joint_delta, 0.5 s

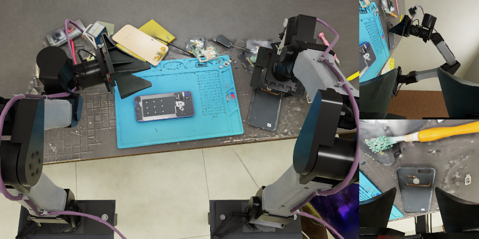R joints -10 104 64 -34 1 5, 338 -287 27, 26 -6 -96, -25 -97 0, 86. L joints -2 102 32 68 70 -90, 309 47 172, 31 -95 -1, 3 0 100, 86. Camera -1 0 852, 29 -4 -96, 0 -100 5

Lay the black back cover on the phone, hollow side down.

R499528504510500499501 L500500500500500500501
